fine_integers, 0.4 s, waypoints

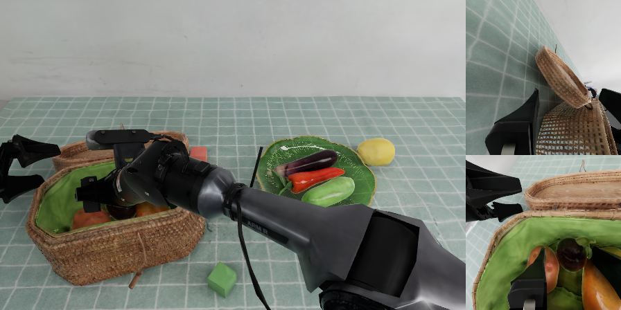R 386 230 83, 45 52 -73, 44 -84 -32, 76. L 448 378 93, 68 -58 -45, 1 -60 80, 93. Camera 16 33 517, 74 -2 -68, -2 -100 1
38617,22966,8275,-25163,-4711,-7991,7562,44825,37774,9343,21004,4196,8099,9313

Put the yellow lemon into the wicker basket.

38405,22590,9331,-25181,-4757,-8008,7610,44789,37735,9356,20951,4233,8117,9360
